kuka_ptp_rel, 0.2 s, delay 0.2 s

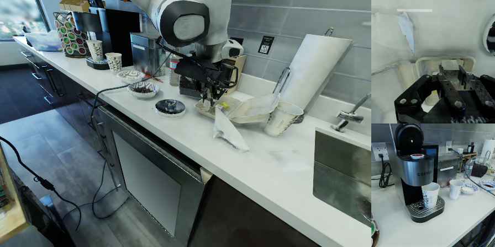R joints -53 46 23 -77 -10 134 -34, 666 -444 81, 29 -1 -96, -2 100 -2, 30. Camera 207 -676 326, 66 47 -58, 63 -77 10

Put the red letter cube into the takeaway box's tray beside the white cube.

PTP_REL {A1 0.91, A2 2.99, A3 -0.33, A4 2.82, A5 -0.46, A6 0.28, A7 0.19}
GRIP(0.4)
